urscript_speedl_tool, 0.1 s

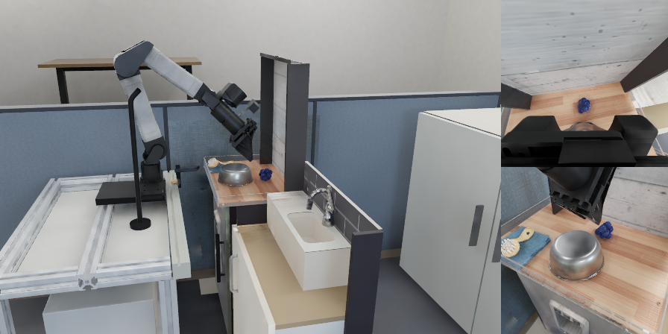R -5 404 1320, 71 70 0, 3 -3 -100, 32. Camera 486, 0 32 95, 100 0 0

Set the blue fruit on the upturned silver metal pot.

speedl(in_tool([0.019, -0.005, 0.046, -0.08, -0.01, 0.13]), a=5)
rq_move(62)
